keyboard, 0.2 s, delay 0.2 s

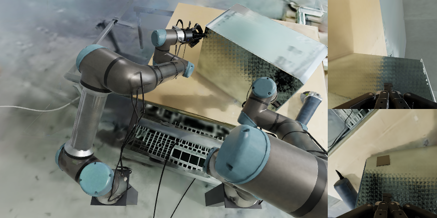R 519 758 503, 54 77 35, -53 0 85, 0. L 218 665 866, 82 32 47, 23 -94 24, 0. Camera 933, 0 86 51, 100 0 0

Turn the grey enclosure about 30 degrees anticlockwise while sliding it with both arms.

R> d1 L> d1
